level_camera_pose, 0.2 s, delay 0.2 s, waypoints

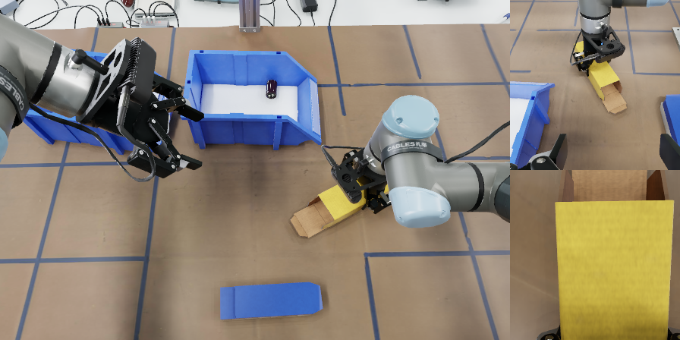R 239 747 301, -1 100 -1, -47 0 88, 68. L -85 458 273, 71 71 1, 3 -1 -100, 84. Camera 771, 0 90 44, 100 0 0
R560687325499600499453500588068 L479614318571571501503499400084

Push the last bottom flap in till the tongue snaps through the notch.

R560688325499600499452500588050 L480617317571571501502500400085
